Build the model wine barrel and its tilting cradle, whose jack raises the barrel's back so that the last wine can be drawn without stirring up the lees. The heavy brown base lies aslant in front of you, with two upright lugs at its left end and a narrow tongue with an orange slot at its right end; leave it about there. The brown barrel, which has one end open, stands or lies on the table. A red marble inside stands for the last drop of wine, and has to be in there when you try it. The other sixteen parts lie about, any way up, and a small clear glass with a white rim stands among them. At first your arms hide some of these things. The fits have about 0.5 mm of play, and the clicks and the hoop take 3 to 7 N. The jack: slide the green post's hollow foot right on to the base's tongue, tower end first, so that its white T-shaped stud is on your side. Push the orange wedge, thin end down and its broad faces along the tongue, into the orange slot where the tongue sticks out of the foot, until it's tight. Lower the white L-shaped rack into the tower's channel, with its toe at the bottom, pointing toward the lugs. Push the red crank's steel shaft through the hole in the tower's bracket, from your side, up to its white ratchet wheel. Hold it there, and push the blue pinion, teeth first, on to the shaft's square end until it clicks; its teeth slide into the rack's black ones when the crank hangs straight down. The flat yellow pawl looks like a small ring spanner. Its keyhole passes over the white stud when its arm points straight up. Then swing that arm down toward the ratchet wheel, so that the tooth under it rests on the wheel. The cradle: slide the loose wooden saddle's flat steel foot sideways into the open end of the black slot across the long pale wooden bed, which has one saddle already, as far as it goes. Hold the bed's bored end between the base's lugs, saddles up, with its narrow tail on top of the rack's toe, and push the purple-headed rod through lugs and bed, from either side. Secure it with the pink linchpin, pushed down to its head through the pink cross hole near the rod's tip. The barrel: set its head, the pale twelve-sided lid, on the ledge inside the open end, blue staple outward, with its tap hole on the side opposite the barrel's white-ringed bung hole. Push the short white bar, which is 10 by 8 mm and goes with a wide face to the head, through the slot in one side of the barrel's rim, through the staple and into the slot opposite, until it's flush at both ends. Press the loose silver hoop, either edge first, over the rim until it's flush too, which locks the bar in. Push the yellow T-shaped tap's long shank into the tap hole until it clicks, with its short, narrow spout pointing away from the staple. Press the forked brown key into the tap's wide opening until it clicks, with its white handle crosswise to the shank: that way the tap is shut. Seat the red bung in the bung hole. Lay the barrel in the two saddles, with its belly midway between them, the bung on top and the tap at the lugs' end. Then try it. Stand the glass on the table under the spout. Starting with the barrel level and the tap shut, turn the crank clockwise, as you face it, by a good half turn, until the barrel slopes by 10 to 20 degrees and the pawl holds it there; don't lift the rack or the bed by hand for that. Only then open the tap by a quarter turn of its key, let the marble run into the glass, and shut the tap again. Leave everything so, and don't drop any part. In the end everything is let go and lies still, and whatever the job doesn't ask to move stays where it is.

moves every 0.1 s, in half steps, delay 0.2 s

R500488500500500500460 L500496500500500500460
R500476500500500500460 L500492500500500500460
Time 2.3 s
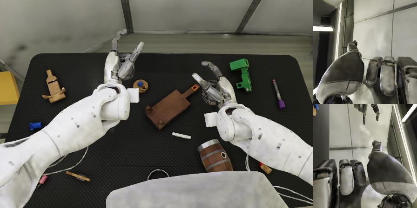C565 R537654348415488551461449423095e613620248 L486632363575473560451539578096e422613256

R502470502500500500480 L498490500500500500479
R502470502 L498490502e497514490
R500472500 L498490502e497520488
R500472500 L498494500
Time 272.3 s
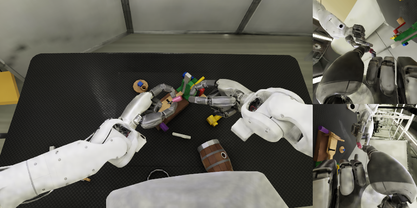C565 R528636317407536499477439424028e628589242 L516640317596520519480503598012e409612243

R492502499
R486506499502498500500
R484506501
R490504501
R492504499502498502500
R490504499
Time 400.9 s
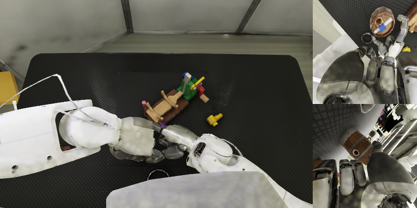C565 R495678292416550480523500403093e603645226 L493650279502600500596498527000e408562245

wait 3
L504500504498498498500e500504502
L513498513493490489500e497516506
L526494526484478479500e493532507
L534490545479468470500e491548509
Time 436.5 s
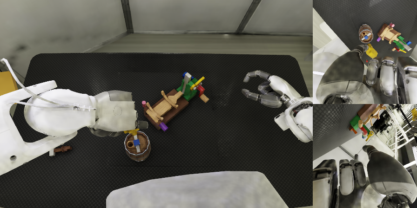C565 R578658339418549529468502405030e631605233 L484634294501598521592491539024e400562233

hold
L494524497504504504490e502504504
L485572493507514511490e506508519
L481604482507522515490e511510529
L486584481505518512490e510508525
L495536490502508504490e505504510
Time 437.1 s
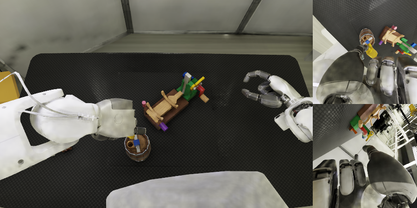C565 R578658339418549529468502405030e631605233 L482641293498597524594494535024e400563235

L500506498
hold
hold
hold
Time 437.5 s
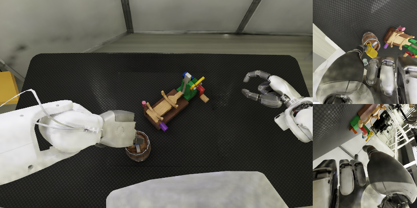C565 R578658339418549529468502405030e631605233 L480651291495596526596498527024e402564238

L500504498
L500506498
L500508500
L500508500
L500508500e509486507
L500508500e511482507
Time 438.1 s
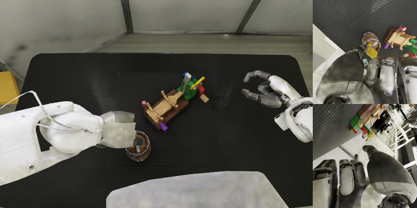C565 R578658339418549529468502405030e631605233 L480652290495596526596498527024e402564238

L500506500
hold
L500504500
L500506500
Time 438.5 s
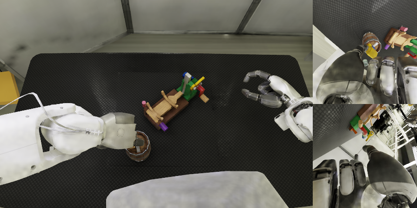C565 R578658339418549529468502405030e631605233 L480654290495596526596498527024e404562239

L500508500e511486509
L500506500e513484509
L502504502
L502506502
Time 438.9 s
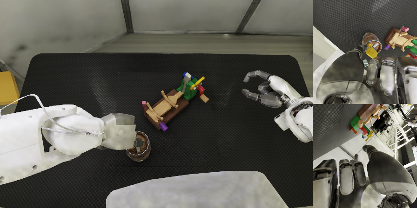C565 R578658339418549529468502405030e631605233 L480655290495596526596498527024e405561241

L500506500
L500506500
L500506500e509488507
L500508500e513486509
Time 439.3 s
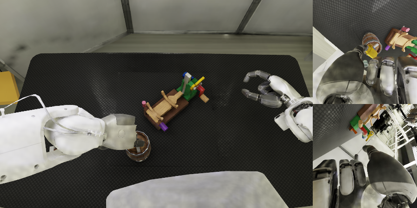C565 R578658339418549529468502405030e631605233 L480656290495596526596498527024e406560242

L500508500
L500508500
L500508500
L500508500
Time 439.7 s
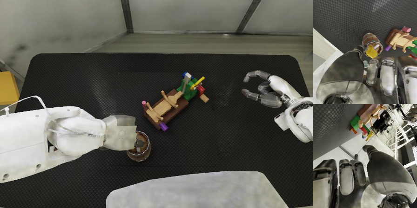C565 R578658339418549529468502405030e631605233 L480658290495596526596498527024e407559243

L500500500
L500500500
L500506500
hold
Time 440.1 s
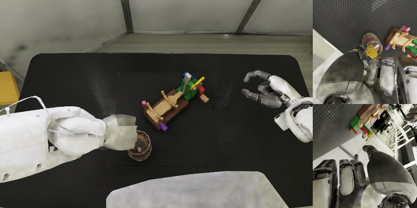C565 R578658339418549529468502405030e631605233 L481658291495596526596497527024e408559243

hold
hold
L498500500500500498514
L500500502500500498510
L500498504500500500520
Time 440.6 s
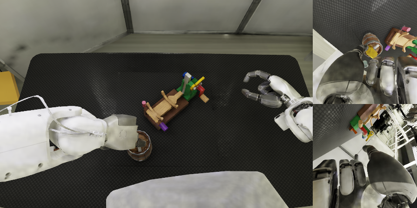C565 R578658339418549529468502405030e631605233 L481658291495596526596497527024e408559244

L498498504500500500511
L496498504500500500516e508486503
L496496504500500500512e510484503
L496496504500500502516
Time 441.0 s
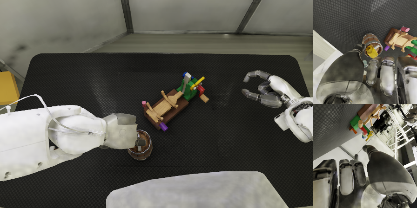C565 R578658339418549529468502405030e631605233 L481658292496596526596497527040e408559244

L496498504500500500512
L496496504500500500508
L498494502
L500486498
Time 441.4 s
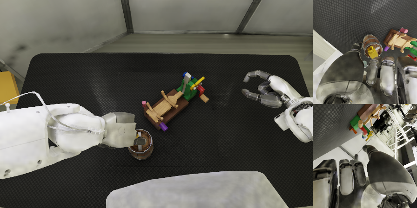C565 R578658339418549529468502405030e631605233 L480657292495596526596498527058e409557244

L500480496
L501470492e499478484
L501462490e498474478
L502428496
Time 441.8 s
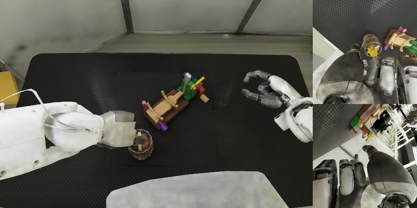C565 R578658339418549529468502405030e631605233 L480655292495596526596498527060e409556242

L500400500
L500436502
L500482502
hold
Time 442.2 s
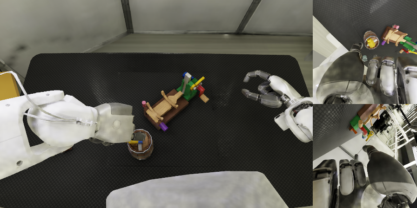C565 R578658339418549529468502405030e631605233 L480639291495596526596498527060e407550234

hold
L500502504500496496500e496506500
L494510518499480490500e486520499
L483524537498460482500e476538496
L464538549496444478500e467554491
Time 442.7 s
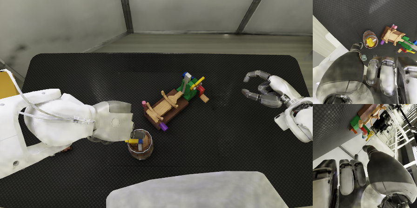C565 R578658339418549529468502405030e631605233 L480639292496597526595496531060e405551233

L437554553494430477500e461566483
L409572548492418479500e460572472
L381592534489412485500e461574462
L357604509486412495500e466572455
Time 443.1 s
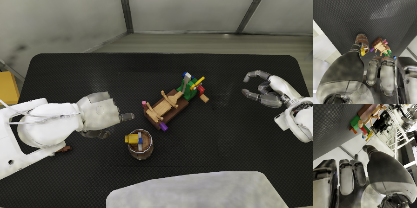C565 R578658339418549529468502405030e631605233 L469648302501598522570484569060e399562230

L347608481484414501500e472564449
L351604457483422507500e478552448
L367590442483436511500e484542452
L399566443485452509500e489528461
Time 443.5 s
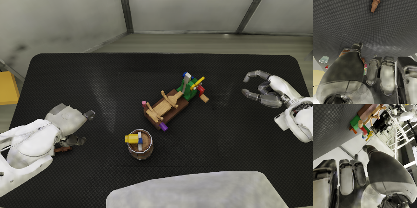C565 R578658339418549529468502405030e631605233 L443667304494599512520489597060e392575222

L439540463492472505500e494516475
L477514486496490502500e499506492
L494502497
hold
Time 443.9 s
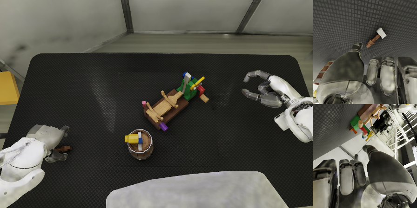C565 R578658339418549529468502405030e631605233 L421682293486599498484500599060e390582215

hold
hold
L500508500502500502472
L500516500502500502472
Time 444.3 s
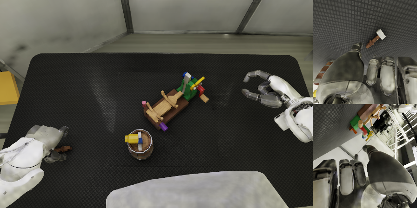C565 R578658339418549529468502405030e631605233 L421682293486599498483500599060e390582215

L500518500500502500489
L498518500
L500518500
L500518500
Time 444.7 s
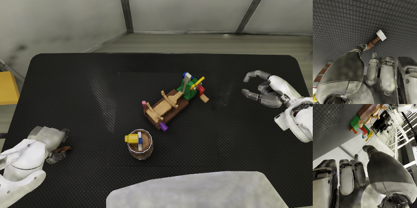C565 R578658339418549529468502405030e631605233 L421685293485599498484499599032e391581218

L498520500
L498520500
L500516500502500500494
L500510502502500500494
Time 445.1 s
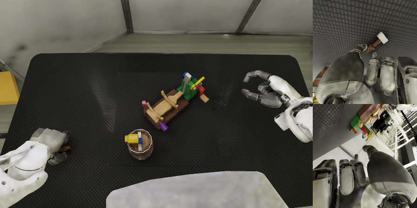C565 R578658339418549529468502405030e631605233 L420689293485599498484500599032e392580222

L502506502500500500491
L504504502500500500494
L504502502500500500491
L504502502500498500493
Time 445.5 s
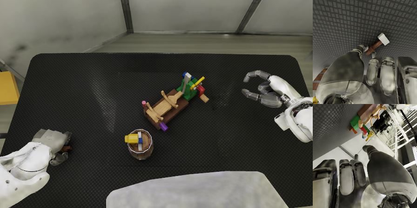C565 R578658339418549529468502405030e631605233 L421691293485599498485499599023e393581225

L502502500500498500483
L500500498500500500487e497508490
L500500500500500500488e495508490
L500500498500500500488
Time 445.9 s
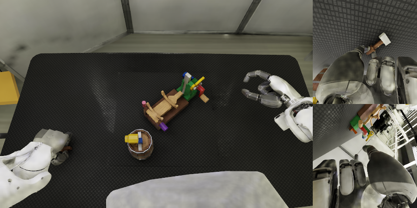C565 R578658339418549529468502405030e631605233 L421691293485599498484499599014e393581226

L500490500500500500488
L498480500
L500438500
L500402500
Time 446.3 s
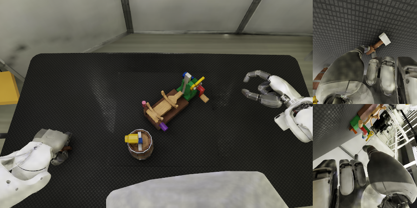C565 R578658339418549529468502405030e631605233 L421691293485599498484500599014e392581224

L498388504
L496388504
L496436502
L494482499
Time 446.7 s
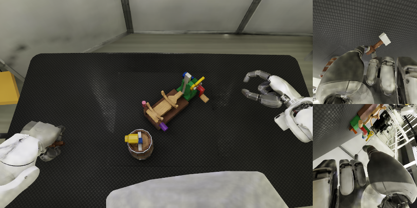C565 R578658339418549529468502405030e631605233 L422671293485599498485500599014e389586205

L494498499
L496498500
hold
L496498500
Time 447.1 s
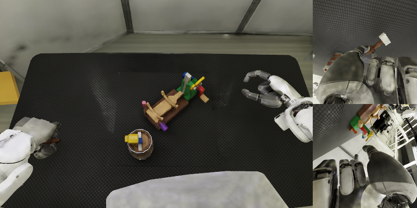C565 R578658339418549529468502405030e631605233 L422666293486599498484500599014e389589200

L496498500
hold
hold
hold
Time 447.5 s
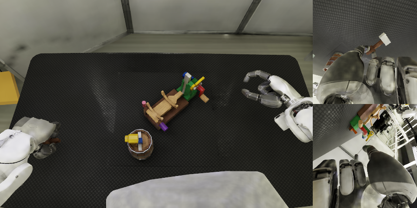C565 R578658339418549529468502405030e631605233 L421665293486599498484499599014e389589199

hold
L500454500
L500406500
L500390502
L500390502
L500390502
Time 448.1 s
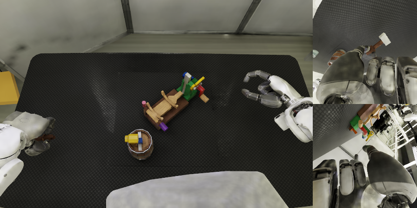C565 R578658339418549529468502405030e631605233 L421655293485599498484500599014e390592195

L500390500
L500438500
L502484502
hold
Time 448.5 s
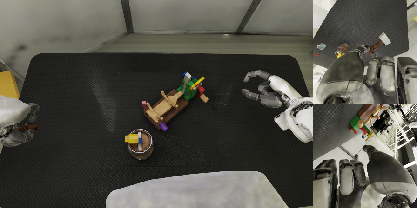C565 R578658339418549529468502405030e631605233 L421631293485599498484500599014e390593194

hold
hold
L502500500e500500500
L512502501500502496490e500494502
L524502504499506492490e497484508
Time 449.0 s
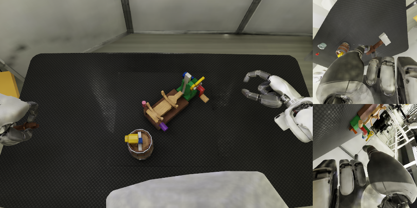C565 R578658339418549529468502405030e631605233 L421630293485599498484499599014e390593195

L538504507497508486490e496476518
L553504511496510482490e496470524
L567506512494510477490e497468534
L581506513492510471490e498470540
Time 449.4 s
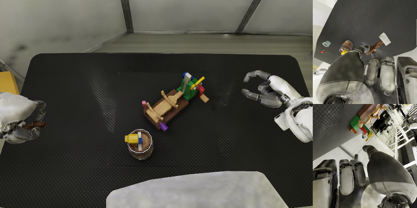C565 R578658339418549529468502405030e631605233 L428631294494600497488502599014e390589197

L595506514491512465490e500472548
L609504514490510459490e503476556
L624502511486508455490e506484565
L634498510482506450490e510496571
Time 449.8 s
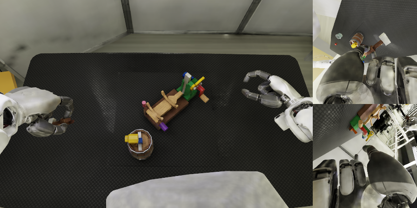C565 R578658339418549529468502405030e631605233 L446632297517598491498510599014e389584206

L640496508481502444490e514510571
L640494506475496440490e516524570
L638486506471492437490e520536568
L630482509467488437490e525548562
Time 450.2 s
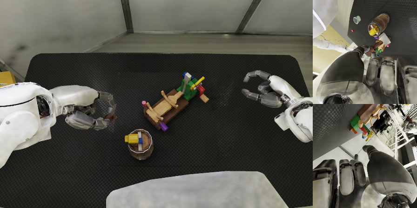C565 R578658339418549529468502405030e631605233 L475630299554581478506522597014e392584220

L615480514463482439490e527560555
L601480519459478438490e530568545
L584484525455474440490e531574533
L566490530453472446490e532578521
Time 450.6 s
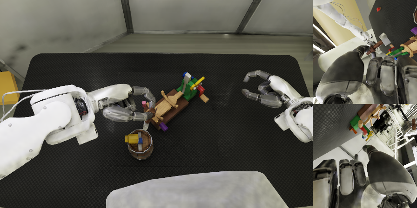C565 R578658339418549529468502405030e631605233 L501626302587540471510542590014e397594233

L547500534450470449490e533576511
L533508535452470454490e532572501
L521516534453472460490e531568495
L509524531457476466490e529560489
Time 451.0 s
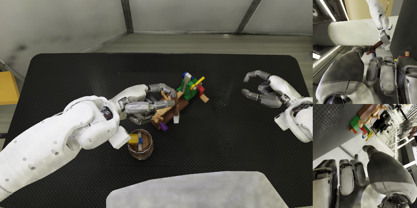C565 R578658339418549529468502405030e631605233 L513624308599499483514564576014e403608237

L504528526462480473490e525550486
L500526520468482479490e519540488
L499520514475488484490e515528489
L499512508487494491490e509516493
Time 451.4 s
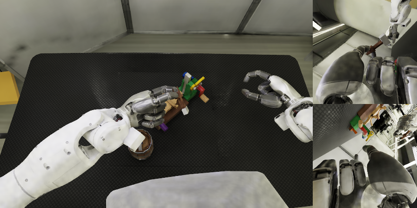C565 R578658339418549529468502405030e631605233 L516628315595471506521581556014e409621235

L500506502494498497490e504506498
hold
hold
hold
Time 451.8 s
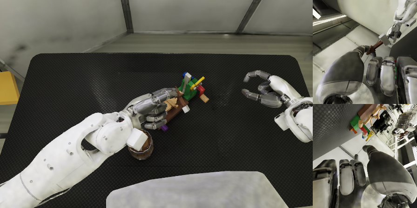C565 R578658339418549529468502405030e631605233 L515631317592465516524585547014e410625233

hold
R496498500498502502500e500500500
R488496501495504510500e500504498
R478492500492508519500e498510498
R464492499486510527500e496514498
R456490496479512534500e496516498
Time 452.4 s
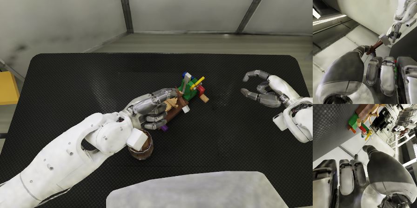C565 R576657339416545530465498406030e631606232 L515631317593465516524585547014e410625233

R447488491474514540500e496520496
R443490487470514546500e495524493
R439490483464512549500e495526492
R434490476459510553500e493528489
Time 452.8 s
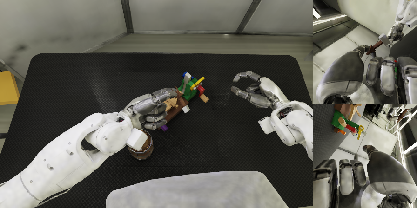C565 R566655338409526533461472412030e630609231 L515631317593465516524585547014e410625233

R431488468455508554500e493528487
R431488462453506554500e493528485
R432484456451502552500e493528483
R430480450451496552500e494528481
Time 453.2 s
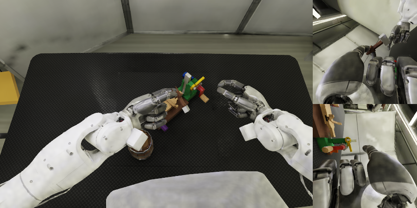C565 R552652332407499536474433430030e629615229 L515631317593465516524585547014e410625233

R434472446453494552500e494526481
R439468444458492548500e496524480
R445466445460490543500e496522480
R452464448464488539500e496518482
